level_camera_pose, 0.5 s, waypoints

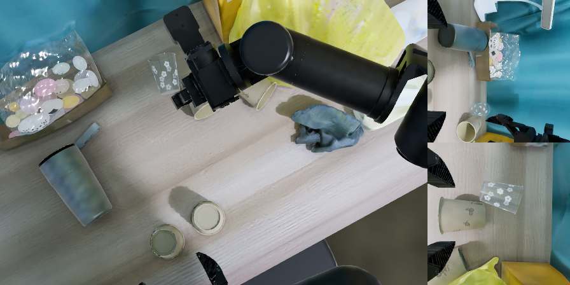R -25 989 273, -11 98 18, 87 1 49, 76. L -83 941 -61, -45 25 86, 89 0 46, 105. Camera 1099, 0 99 17, 100 0 0
R494747318489598518587501549076 L479735235455525586589500546105

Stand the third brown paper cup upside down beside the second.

R493749320492599514588500548077 L480731233455525586589500546105
